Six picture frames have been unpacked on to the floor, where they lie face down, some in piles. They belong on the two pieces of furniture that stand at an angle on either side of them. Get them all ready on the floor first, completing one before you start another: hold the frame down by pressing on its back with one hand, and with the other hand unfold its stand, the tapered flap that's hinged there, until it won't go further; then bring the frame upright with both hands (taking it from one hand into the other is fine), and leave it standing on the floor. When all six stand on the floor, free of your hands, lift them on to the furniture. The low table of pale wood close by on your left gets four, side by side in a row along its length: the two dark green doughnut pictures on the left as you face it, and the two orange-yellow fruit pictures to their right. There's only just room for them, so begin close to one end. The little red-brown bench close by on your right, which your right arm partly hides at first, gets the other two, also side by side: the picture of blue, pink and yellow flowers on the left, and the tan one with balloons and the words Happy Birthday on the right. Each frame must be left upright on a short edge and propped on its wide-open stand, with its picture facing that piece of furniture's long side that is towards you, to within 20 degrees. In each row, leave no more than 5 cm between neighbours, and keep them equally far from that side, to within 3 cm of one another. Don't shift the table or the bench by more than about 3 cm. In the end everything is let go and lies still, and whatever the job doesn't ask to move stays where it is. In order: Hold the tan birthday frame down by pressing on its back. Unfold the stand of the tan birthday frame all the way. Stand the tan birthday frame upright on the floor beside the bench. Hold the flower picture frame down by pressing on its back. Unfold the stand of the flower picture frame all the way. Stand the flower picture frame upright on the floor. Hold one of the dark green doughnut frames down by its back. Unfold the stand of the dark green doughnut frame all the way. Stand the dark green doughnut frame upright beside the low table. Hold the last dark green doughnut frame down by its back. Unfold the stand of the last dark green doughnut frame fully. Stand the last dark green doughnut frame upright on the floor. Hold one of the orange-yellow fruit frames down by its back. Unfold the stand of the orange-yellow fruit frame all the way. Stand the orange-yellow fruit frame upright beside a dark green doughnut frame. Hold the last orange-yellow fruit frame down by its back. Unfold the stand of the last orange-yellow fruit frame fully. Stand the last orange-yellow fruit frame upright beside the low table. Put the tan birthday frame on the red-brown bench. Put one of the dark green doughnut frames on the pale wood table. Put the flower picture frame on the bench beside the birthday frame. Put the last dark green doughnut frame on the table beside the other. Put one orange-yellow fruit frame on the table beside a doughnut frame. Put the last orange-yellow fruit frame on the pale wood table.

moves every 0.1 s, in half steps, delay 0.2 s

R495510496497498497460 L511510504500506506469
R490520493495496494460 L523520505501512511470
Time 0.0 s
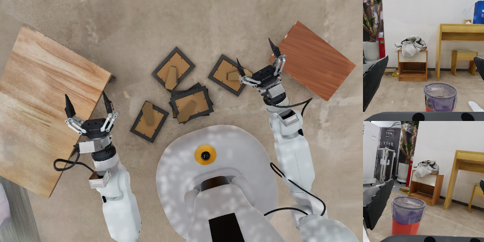C602 R543665269447470580585484550097e608679122 L432642238488478597599498512096e451674077

R478542483489492488460e553480506 L546548513501522523477
R469562478485488483477e564474510 L567568519502532534492
R462572473483484480489 L571586520500536540500
R462576475483486482500 L572586518501536542500
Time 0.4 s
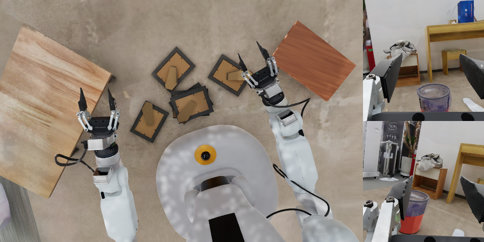C602 R541671267443478579582482554054e613677123 L440647239504475597599511499067e446673078

R462578480483488482500 L569590513501536544500
R463578484483488482500 L568588511501536544500
R464574487485486483500e519498525 L563588507501534544500
R463572490486488483500 L563588505503534545500
